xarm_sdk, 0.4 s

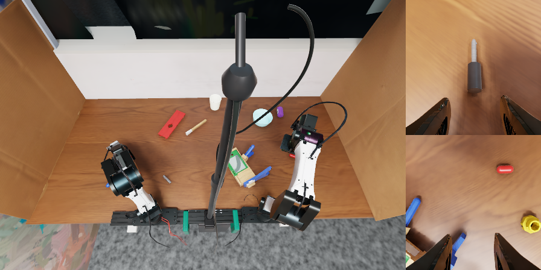R 245 -363 221, 38 -17 -91, -42 -91 0, 32. L 317 468 41, 62 50 -61, 63 -78 0, 37. Camera -184 42 995, 55 -2 -84, -2 -100 1
right.set_servo_cartesian([245.0, -363.1, 220.6, -179.8, -24.3, -24.8])
right.set_gripper_position(298)
left.set_servo_cartesian([317.0, 467.6, 41.4, 179.6, -52.4, 39.3])
left.set_gripper_position(349)

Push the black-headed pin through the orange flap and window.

right.set_servo_cartesian([244.9, -363.0, 220.9, -179.8, -24.4, -24.8])
right.set_gripper_position(302)
left.set_servo_cartesian([327.2, 476.0, 30.3, 179.4, -52.6, 39.2])
left.set_gripper_position(352)
